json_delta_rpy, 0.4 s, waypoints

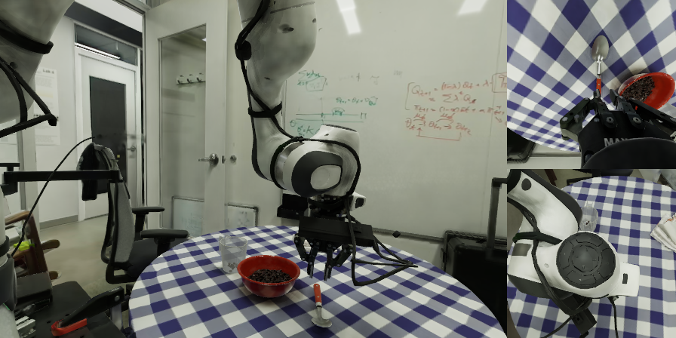R 575 -116 77, 13 15 -98, -48 87 7, 29. Camera 19 -385 374, 76 65 -9, 65 -76 2

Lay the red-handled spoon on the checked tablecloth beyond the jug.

{"arm": {"position": {"x": 6.7, "y": -5.0, "z": -18.1}, "rotation": {"roll": -0.5, "pitch": -1.0, "yaw": 0.1}}}
